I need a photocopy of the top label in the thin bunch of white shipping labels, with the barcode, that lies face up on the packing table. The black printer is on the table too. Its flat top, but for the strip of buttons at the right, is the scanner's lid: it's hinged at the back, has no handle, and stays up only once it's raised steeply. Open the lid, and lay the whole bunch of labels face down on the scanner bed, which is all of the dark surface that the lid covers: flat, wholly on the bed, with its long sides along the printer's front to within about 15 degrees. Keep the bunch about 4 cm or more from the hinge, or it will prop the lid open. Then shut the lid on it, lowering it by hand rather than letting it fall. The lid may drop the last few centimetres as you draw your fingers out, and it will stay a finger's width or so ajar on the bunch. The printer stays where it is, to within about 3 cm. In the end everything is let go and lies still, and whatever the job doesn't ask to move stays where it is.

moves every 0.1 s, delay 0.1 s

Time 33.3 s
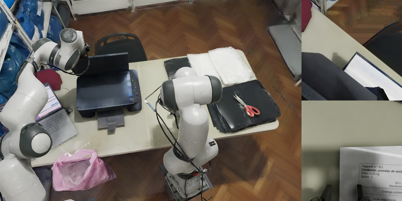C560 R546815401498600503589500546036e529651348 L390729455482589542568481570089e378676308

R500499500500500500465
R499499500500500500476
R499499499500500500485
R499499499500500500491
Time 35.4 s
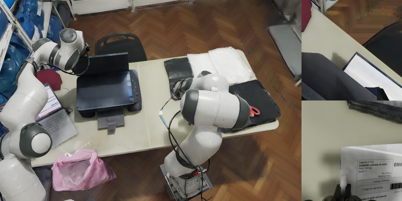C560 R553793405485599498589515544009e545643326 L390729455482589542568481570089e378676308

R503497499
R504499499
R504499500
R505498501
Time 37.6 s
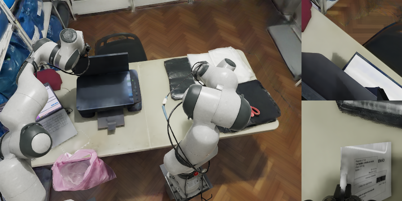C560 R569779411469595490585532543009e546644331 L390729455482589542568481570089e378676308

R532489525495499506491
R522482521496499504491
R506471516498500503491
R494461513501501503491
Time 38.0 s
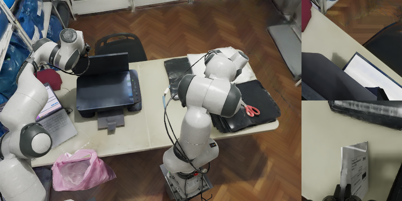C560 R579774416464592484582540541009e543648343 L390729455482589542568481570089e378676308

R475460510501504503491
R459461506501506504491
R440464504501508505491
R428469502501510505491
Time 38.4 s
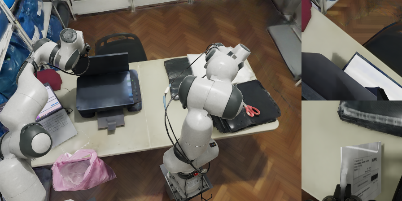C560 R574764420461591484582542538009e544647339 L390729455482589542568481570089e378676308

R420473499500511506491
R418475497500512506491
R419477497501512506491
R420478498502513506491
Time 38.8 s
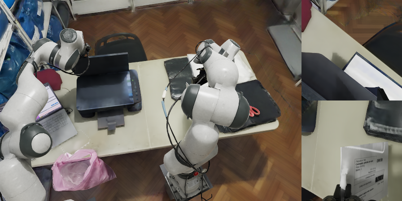C560 R553756421455588486583547530009e546644329 L390729455482589542568481570089e378676308

R420478498502513506491
R419477499502514507491
R418477500502514508491
R418477500501515508491
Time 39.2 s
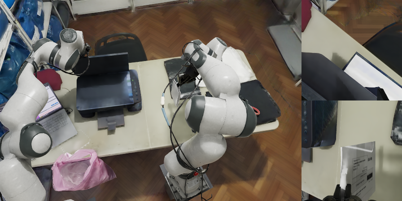C560 R532749422452587490584549521009e548642319 L390729455482589542568481570089e378676308

R419479500501514508491
R420480499501514508491
R420483499501513508491
R420486499500512508491
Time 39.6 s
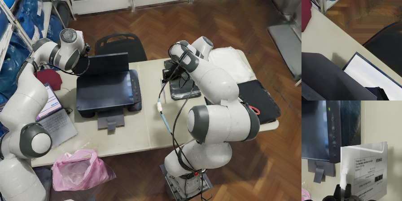C560 R509742423446584496584554512009e549642314 L390729455482589542568481570089e378676308

R420490499500511508491
R421494499500509508491
R421499500500508507491
R422504501499507506491
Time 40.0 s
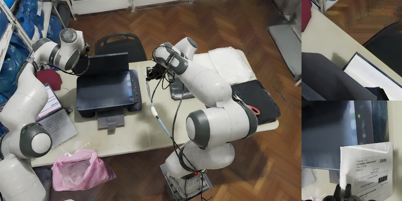C560 R485738423441581500581559506009e547642313 L390729455482589542568481570089e378676308

R422508503499506506491
R422510505499506505491
R422509508499506505491
R421508510499506505491
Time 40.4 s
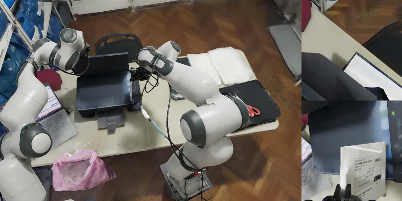C560 R462739422437577502577563504009e542641317 L390729455482589542568481570089e378676308

R420507511499506505491
R420508512499505505491
R420508512499505504491
R420509513499506504491
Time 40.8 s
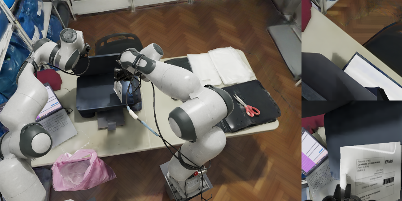C560 R439739422433574503574567503009e532642323 L390729455482589542568481570089e378676308

R422509512499506504491
R423509511499506504491
R432510508499505503491
R439510505500505502491
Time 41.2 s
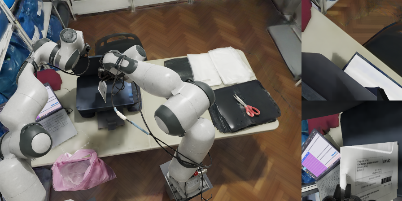C560 R416740423430572503572570501009e521645330 L390729455482589542568481570089e378676308

R453513504500505501491
R464515504500505501491
R490517507499504501491
R512519510499504501491
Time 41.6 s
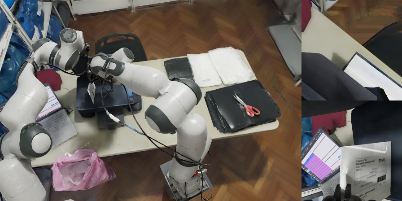C560 R403743422430571504571570501009e513648333 L390729455482589542568481570089e378676308

R535520513500504501491
R551520513500502501491
R562522510
R566521505499499501491
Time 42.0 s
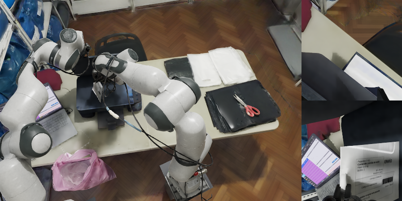C560 R411749427430572505572570500009e513649335 L390729455482589542568481570089e378676308

R565523501499497501491
R565528499500496501491
R559536498500495501491
R554541497499494501491
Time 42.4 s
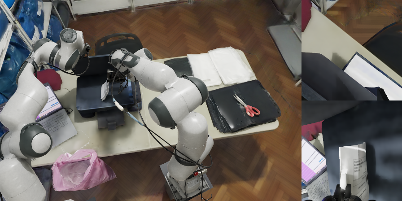C560 R429756431430572502572570503009e517648337 L390729455482589542568481570089e378676308

R545546498499492502491
R538551500499491501491
R529554501500492501491
R522555502500492501491
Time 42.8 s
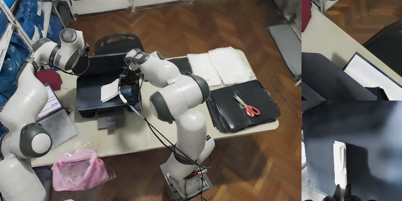C560 R444768431430571495571570509009e518650342 L390729455482589542568481570089e378676308

R513546503500495501491
R508537505
R502523506
R499512505
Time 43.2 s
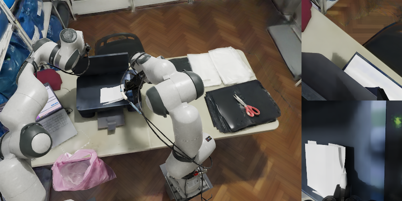C560 R450781431431572490571570513009e515655349 L390729455482589542568481570089e378676308

R497504505
R498501504
R498501503
R499502502
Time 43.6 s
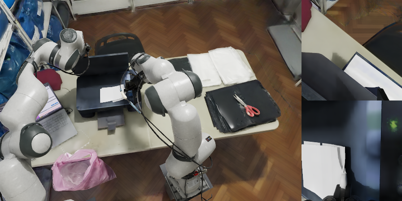C560 R450783432431571490570570513009e514656351 L390729455482589542568481570089e378676308

R500503501
R501503500
R501502500
hold
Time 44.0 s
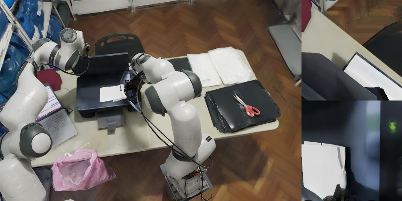C560 R449783432430571491570571512009e514656351 L390729455482589542568481570089e378676308

hold
hold
hold
hold
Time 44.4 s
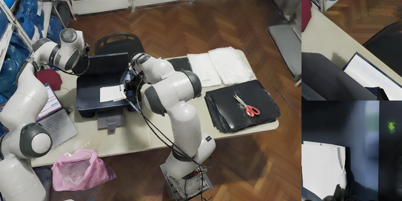C560 R449783432430571491570571513009e513656351 L390729455482589542568481570089e378676308

hold
hold
R500499500500500500514
R500498500
R500497500500500500518
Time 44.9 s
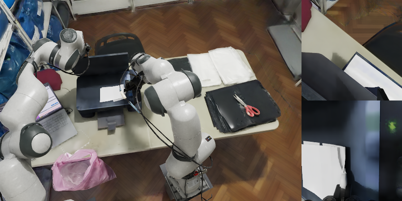C560 R449783432430571491570571513013e513656351 L390729455482589542568481570089e378676308

R500496500500500500509
R507490501500500500507
R513483502
R521474502
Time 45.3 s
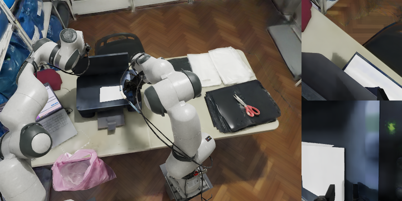C560 R450783433430571491570571513029e514656351 L390729455482589542568481570089e378676308

R527467501
R533462497
R538460493
R545457487
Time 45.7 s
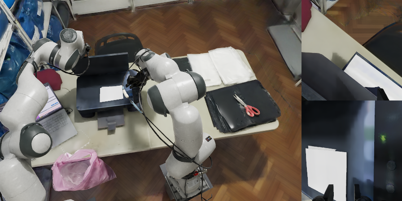C560 R456775437430571493569571514031e518654348 L390729455482589542568481570089e378676308

R550455481
R553453477
R554452475
R539465477
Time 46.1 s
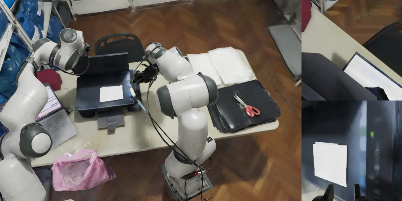C560 R470764436430571492569571514031e525649342 L390729455482589542568481570089e378676308

R523478480
R510491483
R504500485498499498500
R503502487498499498500
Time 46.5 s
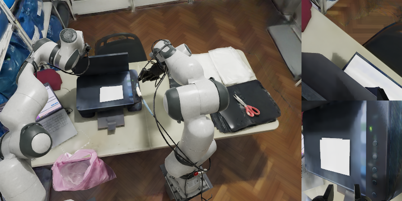C560 R477756434428569493568572514031e531646336 L390729455482589542568481570089e378676308

R503501488498499498500
R502499491
R501497494
R502496497
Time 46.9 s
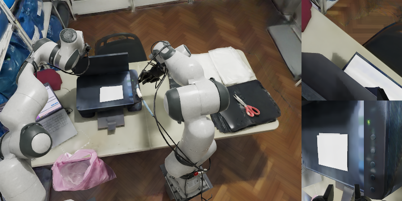C560 R477757431430571491569571513031e532645336 L390729455482589542568481570089e378676308

R502498500
R502499501
R501501501
R500502501
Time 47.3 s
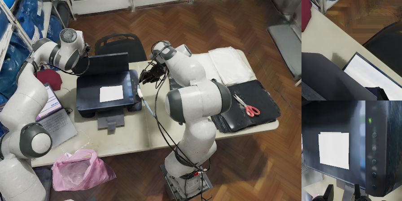C560 R478756431430570491569571513031e533645334 L390729455482589542568481570089e378676308

R500502501
R500502502
R500501502
R500501502
R500501502
R500501502
R500501502 L503504490501500499500
R500501502 L506507480503500497500
R500501502 L510513466505501496500
R500501502 L510517453505500495500
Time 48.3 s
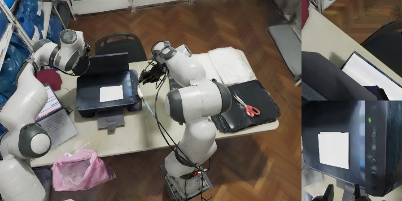C560 R478756430430570491569571513031e533645334 L392729455484588544569478569089e377674307

R500501502 L510523444505499495500
L511527439505499496500
L510526442504499497500
L511530442504500495500
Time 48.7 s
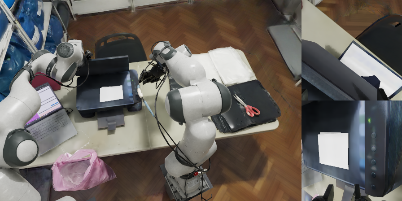C560 R478756431430571491569571513031e533645334 L395733446490586550569470566089e372665297

L512531443505501494500
L513532444506501493500e508469459
L513535445506502492500e508473464
L513537446506502491500
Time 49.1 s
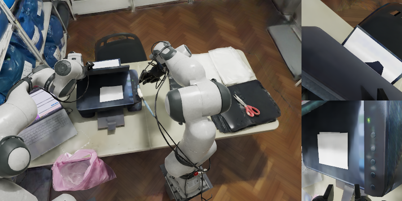C560 R478756431430571491570571513031e532645335 L398742435498583556569461561089e371659288

L513537447506502491500
L510528457504501493500
L510529461503501494500
L511531466503501495500
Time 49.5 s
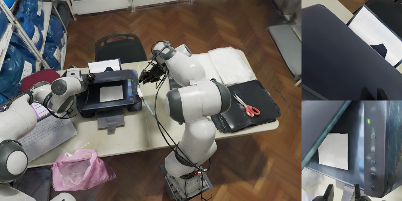C560 R478756431430571491570571513031e532645335 L400752424507580560567452556089e371656284

L513536466503501495500
L513527473502501496500
L514529475502501495500
L515530477502502495500
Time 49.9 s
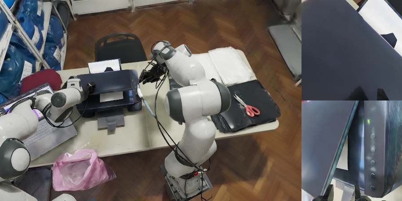C560 R478756431430571491570571513031e532645335 L401763418511578561566448554089e372656285

L515528479501502495500
L514530481500502495500
L514532483500502494500
L514532482500502494500
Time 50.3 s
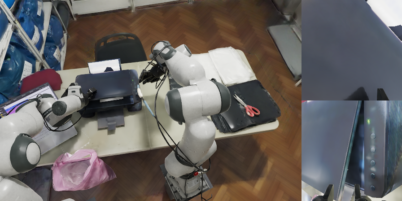C560 R478756431430571491570571513031e532645335 L401771414514577563565445552089e377657290

L515531481499502494500e517508514
L516526479498502496500e512505508
L515522476499502497500
L515515472499502498500
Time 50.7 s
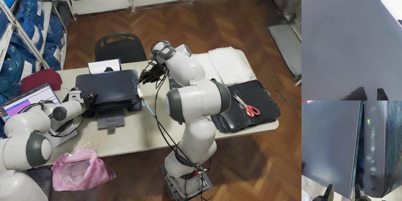C560 R478756431430571491570571513031e532645335 L402778411516576563564443552089e383659294

L516511469499502498500
L518493461498502498500
L517474455
L516456449
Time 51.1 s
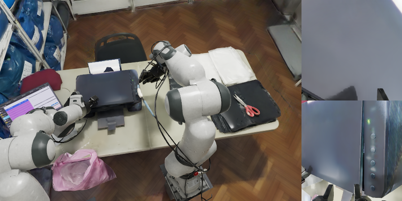C560 R478756431430571491570571513031e532645335 L403780406517576563563442552089e386658292

L516445444
L512460451
L506478462497499501500
L506496471497499501500
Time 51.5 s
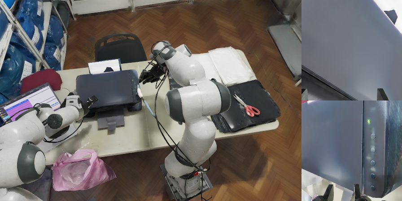C560 R478756431430571491570571513031e532645335 L406765398519574564564441549089e385650280

L509508476496500500500
L510512480496500499500
L509511483496500499500
L507507487
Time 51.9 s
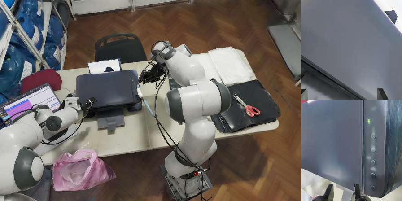C560 R478756431430571491570571513031e532645335 L406765394518575564564442550089e386648276

L504502492
L501498496
L499496499
L499497500
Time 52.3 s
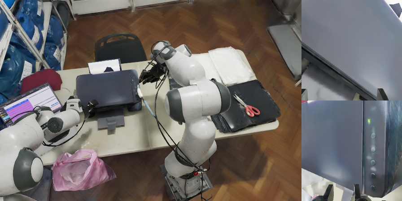C560 R478756431430571491570571513031e532645335 L408766391519576562563442552089e386648275

hold
hold
hold
hold
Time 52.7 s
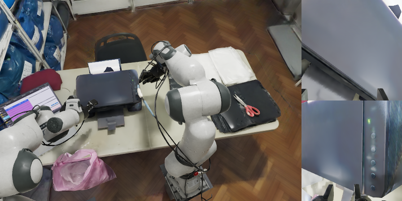C560 R478756431430571491570571513031e532645335 L408765391518576562563442552089e386648274

hold
hold
hold
hold
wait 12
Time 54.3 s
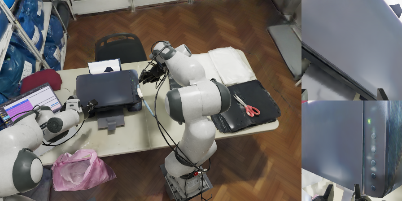C560 R478756431430571491569571513031e532645335 L408766391519576562563443552089e386648275

done
